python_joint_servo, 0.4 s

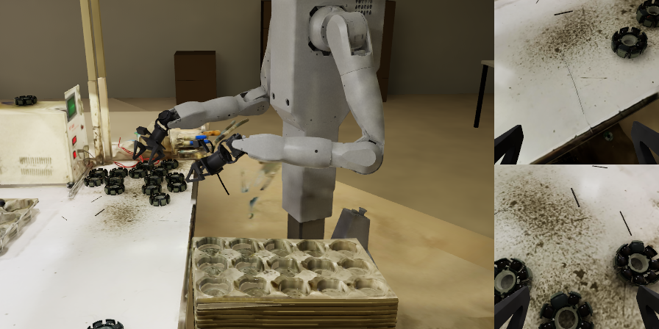R joints 0 -29 5 87 -7 -31 32, 612 -320 150, 66 37 -66, 50 -86 2, 89. L joints -6 23 -24 -109 -7 38 25, 502 52 189, 59 -50 -63, -73 -67 -16, 89. Torso joints -130. Base. Head 0 63. Camera 1004 1691 858, -37 -86 -34, -92 40 0
right.servo_j([-0.004, -0.508, 0.084, 1.527, -0.128, -0.550, 0.561])
right.gripper.move(0.089)
left.servo_j([-0.099, 0.396, -0.417, -1.905, -0.114, 0.670, 0.435])
left.gripper.move(0.089)
torso.move(-0.130)
base.move(0.000, 0.000, 0.000)
head.move(0.000, 1.098)

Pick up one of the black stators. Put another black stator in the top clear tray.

right.servo_j([-0.214, -0.571, 0.225, 1.240, -0.072, -0.469, 0.723])
left.servo_j([0.108, 0.415, -0.589, -1.754, -0.167, 0.681, 0.610])
